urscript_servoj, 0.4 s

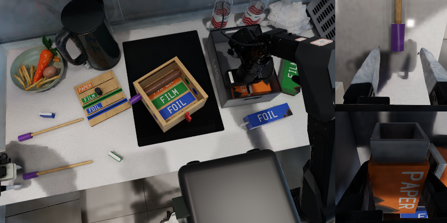R joints 8 122 -99 51 -4 14, 401 -272 52, -1 0 -100, -9 -100 0, 46. L joints 42 120 -82 54 -26 136, 276 493 52, -1 -31 -95, -100 2 0, 43. Camera 162 40 743, 29 -7 -96, -24 -97 0
servoj([0.1440, 2.1323, -1.7201, 0.8883, -0.0639, 0.2367]) # right
rq_move(139) # right
servoj([0.7280, 2.0928, -1.4399, 0.9363, -0.4505, 2.3661]) # left
rq_move(146) # left

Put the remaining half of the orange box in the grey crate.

servoj([0.1434, 2.1319, -1.7037, 0.8697, -0.0632, 0.2295]) # right
rq_move(112) # right
rq_move(143) # left
